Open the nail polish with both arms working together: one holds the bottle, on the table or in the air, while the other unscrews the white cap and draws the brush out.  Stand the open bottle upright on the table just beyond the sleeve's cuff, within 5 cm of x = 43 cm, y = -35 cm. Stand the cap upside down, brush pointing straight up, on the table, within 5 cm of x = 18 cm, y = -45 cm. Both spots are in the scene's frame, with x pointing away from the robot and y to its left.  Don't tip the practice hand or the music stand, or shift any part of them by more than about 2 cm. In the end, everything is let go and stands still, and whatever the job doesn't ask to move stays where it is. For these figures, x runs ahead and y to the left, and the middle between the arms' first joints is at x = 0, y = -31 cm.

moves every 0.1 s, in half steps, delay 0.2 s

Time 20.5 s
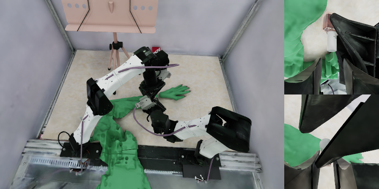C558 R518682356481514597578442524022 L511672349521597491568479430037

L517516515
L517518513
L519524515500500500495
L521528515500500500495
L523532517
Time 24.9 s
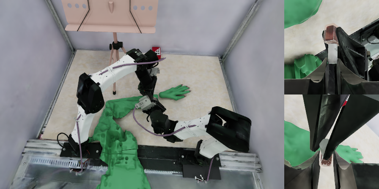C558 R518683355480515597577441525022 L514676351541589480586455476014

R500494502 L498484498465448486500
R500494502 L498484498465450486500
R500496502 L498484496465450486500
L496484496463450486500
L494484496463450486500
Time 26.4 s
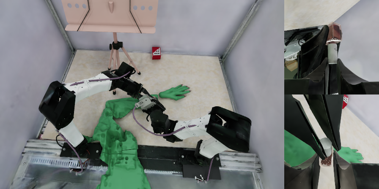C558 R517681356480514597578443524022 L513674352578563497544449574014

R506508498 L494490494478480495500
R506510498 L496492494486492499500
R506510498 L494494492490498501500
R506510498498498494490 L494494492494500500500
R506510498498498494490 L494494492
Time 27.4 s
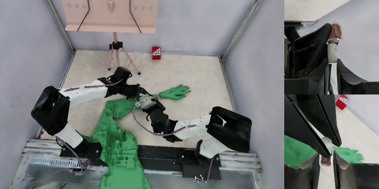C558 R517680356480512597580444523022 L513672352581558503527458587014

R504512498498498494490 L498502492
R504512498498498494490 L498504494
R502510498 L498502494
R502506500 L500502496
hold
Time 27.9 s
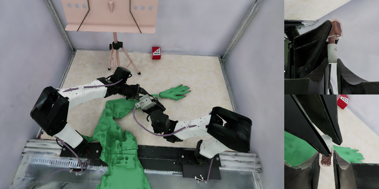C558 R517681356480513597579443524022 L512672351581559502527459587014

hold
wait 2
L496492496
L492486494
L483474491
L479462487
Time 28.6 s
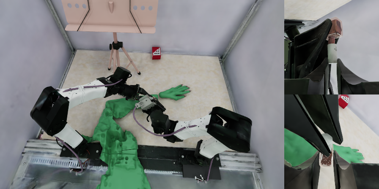C558 R517682355479514597578443525022 L512672351581559502527460588014

L475456485
L473454485
L476454491
L480446505506496500500
R511498519494488506490 L489446515524504493500
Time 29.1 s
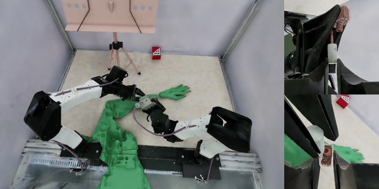C558 R517682356480514597578443525022 L507668346580560498530464588014

R524498539487476513490 L495452520539512486500
R527498559479462517490 L497462524549520481500
R513502559475450521490 L499466526557524479500
R481516555471438522490 L501468526561526477500
R458530548467432520490 L503470526565528477500
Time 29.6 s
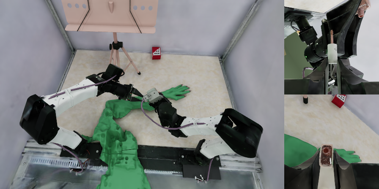C558 R526679364478515596581448527022 L504664344581558496535457583014

R439526549465428522490 L503474526565530477500
R427514554467428528490 L503480526565530477500
R423514552470430530490 L505486528563530477500
R424516546470432530490 L510494530563528477500
R422520540470432530490 L512500531563528477500
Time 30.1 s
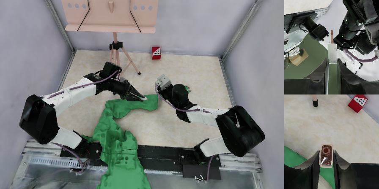C558 R528683380453526584576463554022 L502661344587550495542433561014

R424518538470434532490 L514500529563528477500
R426524534472436532490 L514502529563528477500
R429532528470436530490 L514502529563528477500
R435546519471442528490 L514502529563528477500
R443554513475448525490 L514500531563528477500
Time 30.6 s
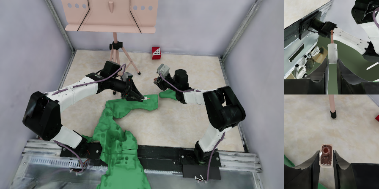C558 R521689394427529562560484578022 L503662344590542490543416533014

R454538496481460519490 L514494531553520481500
R463534488487470515490 L514490533551518481500
R469520490497478512490 L514484535549516481500
R472518497501484512490 L516484535547516482500
R476516499501486510490 L514488535539510484500
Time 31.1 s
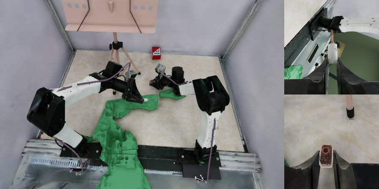C558 R515701398415529543545500589022 L503664343592537484538408507014

R480514497498488508490 L514490533539512484500
R480504497500488508490 L514490533539512484500
R480502497502488508490 L514490535539512484500
R480504497500488508490 L514492533537510486500
R482502495500490508490 L512492533531506488500
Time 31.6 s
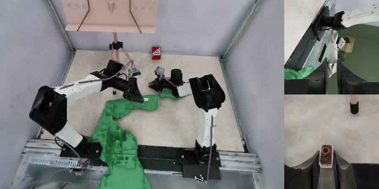C558 R514707398414528542544500590022 L503664344592533480532406489014

R482502495500490508490 L512492531531508488500
R482502495500490508490 L514494531535512486500
R482508493498490506490 L514494531537514486500
R481508491496490506490 L512496529533510488500
R483504491496488506490 L511494527526506491500
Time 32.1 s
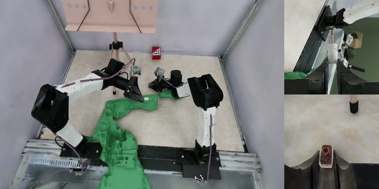C558 R514709399413527542544499590022 L504664344592531478525407475014

R483502491496490506490 L511494525520502493500
R483502489496490506490 L511492525516500493500
R483502489494490506490 L511492527514500495500
R483502489494490504490 L511492527512498495500
R487502491494490504490 L511494525510498495500
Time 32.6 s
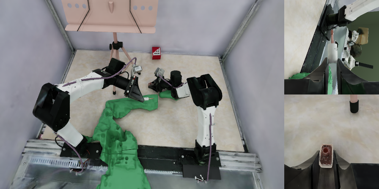C558 R514710399413526542543498590022 L504665345592530476521408466014

R492502492496494502490 L507498516506498498500
R496502492496496502490 L505498512506498498500
R496502494 L503496510
R500502496 L500496508
L500498506
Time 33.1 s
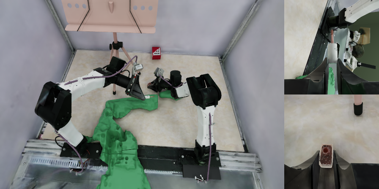C558 R512710398411524539540501592022 L505664347593530476520409463014

hold
hold
hold
hold
R500502500498500498517
R502502500500500498517
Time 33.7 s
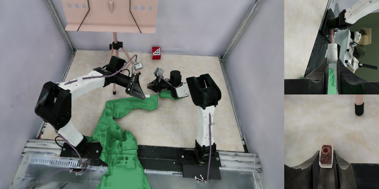C558 R512710398411524538539501592022 L505664348593529477519409462014

R500502500500500498515
R500496502
R500496504
R500496504
R500496504
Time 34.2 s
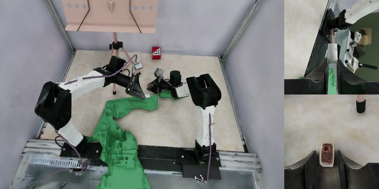C558 R512711397411525537539503592037 L505664348593529478519410462014

R508468502 L502504500512508497500
R514440499 L502506500526516493500
R526414495 L502506498532522490500
R530386492 L502510492532526490500
R540382490 L499512486528526491500
R543398478512494501500 L499510482529530488500
R542416466520488499500 L499510478529532486500
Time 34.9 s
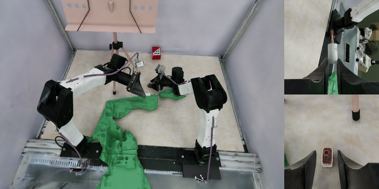C558 R514700397411525538540501592037 L506664351592530477514417446014

R534442462518486497500 L499506478525528487500
R533448448524484497500 L501506474525530487500
R533444440530482496500 L501506472527532487500
R527456444528484497500 L503502474521530489500
R527448439534482498500 L503504474523532487500
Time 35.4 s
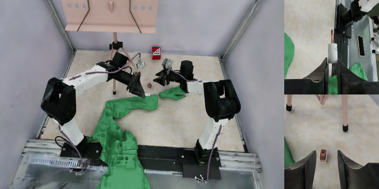C558 R521684395410520537536489593037 L506666351591531472502429429014

R524448431538480498500 L501506472523532487500
R520464433530482498500 L500506470519528489500
R516458427534482498500 L498504470510522491500
R512460419538480498500 L498500470500516494500
R510474425532484498500 L501498474494512494500
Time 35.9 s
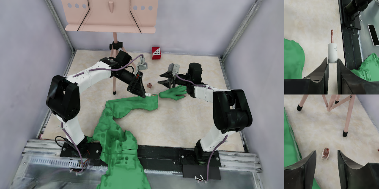C558 R526674385407515533527470591037 L506667352588533466489444418014

R506474420536482498505 L501496474492510496500
R504474418540482498505 L501496474490508497500
R502484426532484498500 L501494478490506497500
R498482420536484498500 L501494484492504496500
R492482418538484498500 L502498492
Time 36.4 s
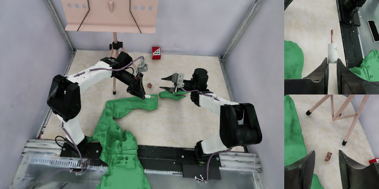C558 R527668371404510526518451585042 L506667350587532462484446417014

R492494424532486498500 L500500496
R486494425534484498500 L500504498
R478498429532484498500 L500504500
R474506427528484497500 L500506500
R481506443520488497500 L500506500
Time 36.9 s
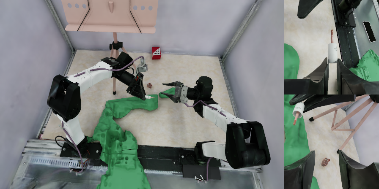C558 R526664359402506521512433573042 L506666348587530460482444419014

R480506457518490497500 L500504500
R478514467512492497500 L498504500
R476524467508492498500 L498504500
R479522473508496498500 L498504500
R485516481510498499500 L498504500
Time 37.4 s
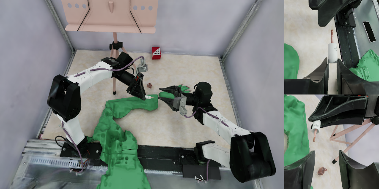C558 R522662350401504513505422563042 L506666348587530460482444419014

R487512485510500499500 L498504500
R487512487510500499500 L498504500
R487514485508502498500 L500504500
R489514487506502498500
R496514492
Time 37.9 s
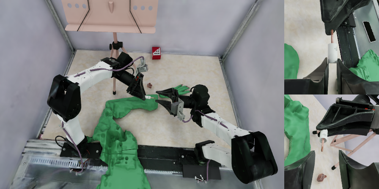C558 R518662346400504509502418558042 L506666348587530460482444419014

R500516496
R502520498
R502520498
R502520496496504498500
R502516496
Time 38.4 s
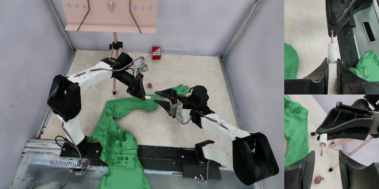C558 R517662345400504508502416555042 L506667348587530460482443420014

R500508498
hold
hold
hold
hold
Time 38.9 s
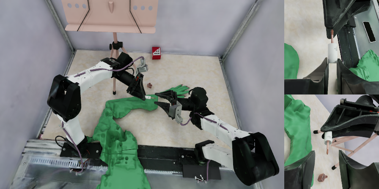C558 R517664345401505510502417556042 L506666348587530460482444419014

hold
hold
R486502501
R474502503
R468502506498502502500
R471504514
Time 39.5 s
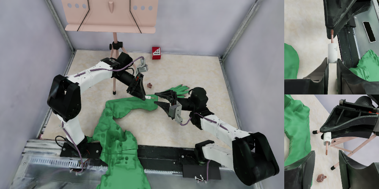C558 R516664345401504509502417555042 L506667348587530460482444419014

R481500517498506502500
R485498517498506502500
R485496515
R483496515
R481496515
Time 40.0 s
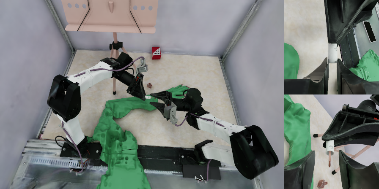C558 R511665345401504509502417555042 L506667348587530460482444419014

R485494515
R489490515
R495486514
R497484514
R497486514
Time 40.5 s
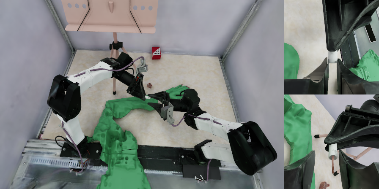C558 R509667345401505510502417556042 L506667348587530460482444419014

R497486514
R497486512
R497488510
R500492506
hold
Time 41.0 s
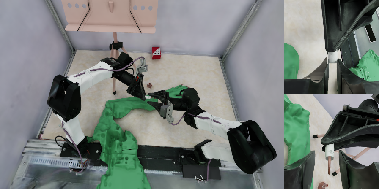C558 R509665346401504510503417556042 L506667348587530460482444419014

hold
hold
R500502500500500500495
R500500500500500500495
R500500500500500500490
R502500500500500500490
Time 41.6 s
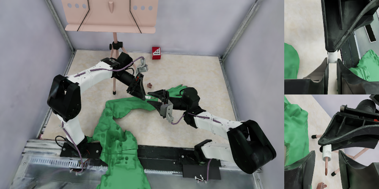C558 R508665347401504511503417556040 L506667348587530460482444419014

R500500500500500500490
R500500500500500500490
R500500498500500500490
R500500500500500500490
R500500500500500500490
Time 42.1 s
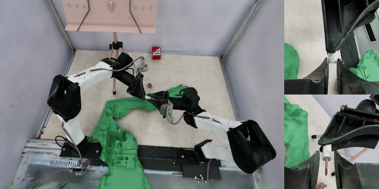C558 R508665347401504511503417556023 L506667348587530460482444419014

R500500500500500500491
R500500500502500500492
R500500500502500500495
R500500500502500500495
R500500500502500500505
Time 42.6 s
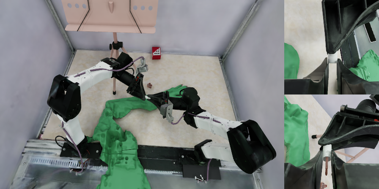C558 R508665347401504511503417556015 L506667348587530460482444419014

hold
hold
hold
L498500500500500500522
L498500500500500500522
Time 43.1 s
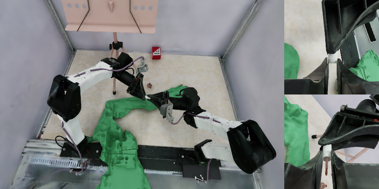C558 R508665347401504511503417556015 L506667348587530460482444419014

L500500500500500500517
hold
hold
hold
hold
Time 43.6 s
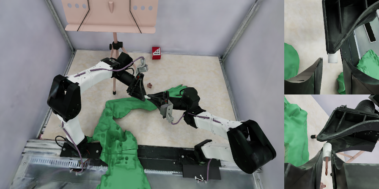C558 R508664347401503511503417555015 L506667348587530460482444419035

R522504495496502494500 L472500499500500506500
R542502490491504488500 L446502501501500510500
R551504483487506477500 L423496486503500522500
R551508479480508469500 L411484479506500532500
R533516478476504469500 L429474478510502530500
R535540474468506462500 L451468481511504519500
R543556474462512456500 L471468489512504507500
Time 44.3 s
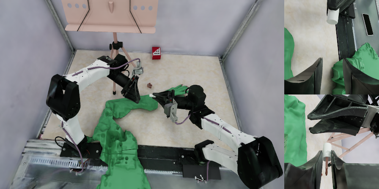C558 R515660346402510516500416554015 L497669346583538459489439422035

R551556471461516450500 L482472499512502501500
R554548467463518448500 L488474507512500497500
R554554465463518448500 L492472508512500497500
R552560459463518446500 L495472510512500495500
R548564455463518446500 L494474508512500495500
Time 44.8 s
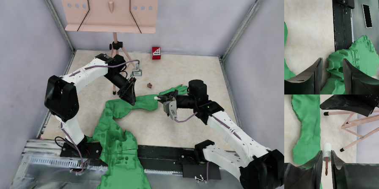C558 R521664345409535521487427567015 L493668343579544457492438422035

R544562454463516446500 L496480506508500496500
R542562460465518446500 L498490502
R542562464465520446500
R540562466465522448500 L502504500
R538558468467522448500 L502506500
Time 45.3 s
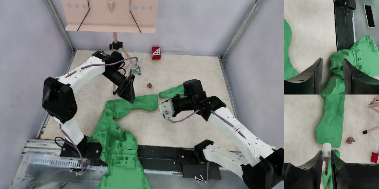C558 R528672340426564520474445579015 L492664344580545460491443419035

R534556470467524450500 L502506500
R533554472469524450500 L502506500
R531552474469526450500 L502506500
R529550476471526449500 L502506500
R527548479471526449500 L502504500
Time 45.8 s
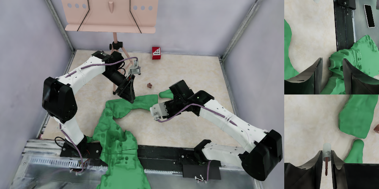C558 R531683336451586513469468590015 L492664344580545460491443419035

R525546479473524449500 L502506500
R525546481473524449500 L502504500
R523544481473524449500 L502504500
R521546481480518463500 L502504500
R521546481489514477500 L502504500
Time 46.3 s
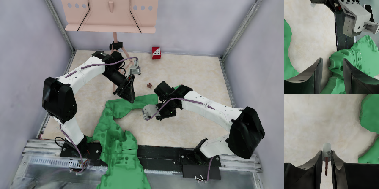C558 R533693335479598503473492596015 L492664344580545460491443419035

R519542481495508488500 L500504500
R515546481496506492500 L500504500
R513546481496504494500 L500504500
R509544483494502494500 L500504500
R509532483494502496500 L500504500
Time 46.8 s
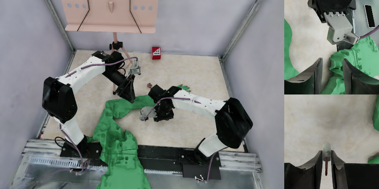C558 R534701334490600499479499598015 L492664344580545460491443418035

R509528483494502496500
R511528481494502496500
R513524479494502494500
R513524479494502494500
R513524479494502494500
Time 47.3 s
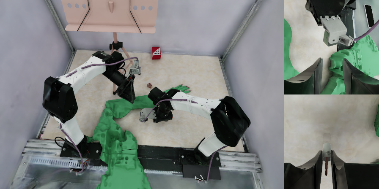C558 R534705335490599500479498598015 L493665344580545459491442419035

R515524479492502494500
R515526477492502492500
R515524477492502492500
R515524479492502492500
R517520477492502492500
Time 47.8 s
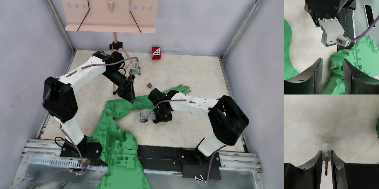C558 R534708335489599500479498598015 L493665344580545459491442419035

R515516477492502494500
R517512477494502494500
R517512477492502494500
R517510477492502494500
R517508477492502494500
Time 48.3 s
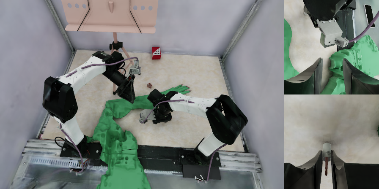C558 R534710335489599500479498598015 L493665344580545459491442419035

R515508479494502494500
R511504483494500494500
R507502488
R507502488
R507502488
